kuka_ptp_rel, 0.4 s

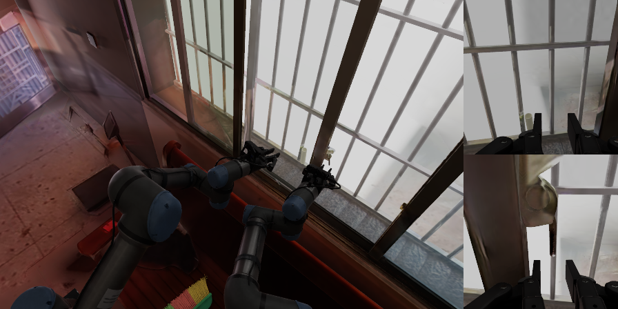R joints -60 -171 -31 5 68 5, 1028 8 363, 96 10 -26, 11 -99 0, 27. L joints -85 -147 -78 29 77 3, 926 199 399, 96 -14 -26, -14 -99 -1, 27. Camera 207 -236 1359, 47 44 -76, 69 -73 0

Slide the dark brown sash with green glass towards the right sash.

R: PTP_REL {A1 -0.61, A2 -0.12, A3 3.31, A4 -3.23, A5 0.57, A6 -0.16}
R: GRIP(26.9)
L: GRIP(26.1)
